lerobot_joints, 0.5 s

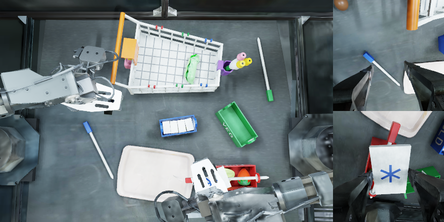R joints 15 7 9 -4 78 -2, -86 -119 144, 8 -8 -99, 94 35 5, 52. L joints 21 -4 23 1 69 -63, 111 171 146, 2 -2 -100, -14 -99 2, 48. Camera 0 1 862, 14 -1 -99, 0 -100 1
{"right_j1.pos": 15.4, "right_j2.pos": 7.3, "right_j3.pos": 9.0, "right_j4.pos": -3.6, "right_j5.pos": 78.2, "right_j6.pos": -2.5, "right_grip.pos": 84, "left_j1.pos": 21.0, "left_j2.pos": -4.4, "left_j3.pos": 23.1, "left_j4.pos": 0.9, "left_j5.pos": 69.5, "left_j6.pos": -62.6, "left_grip.pos": 77}

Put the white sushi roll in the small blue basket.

{"right_j1.pos": 7.2, "right_j2.pos": 12.0, "right_j3.pos": 2.8, "right_j4.pos": -6.5, "right_j5.pos": 81.5, "right_j6.pos": -5.9, "right_grip.pos": 63, "left_j1.pos": 24.1, "left_j2.pos": -8.5, "left_j3.pos": 28.9, "left_j4.pos": 1.5, "left_j5.pos": 70.0, "left_j6.pos": -70.6, "left_grip.pos": 78}
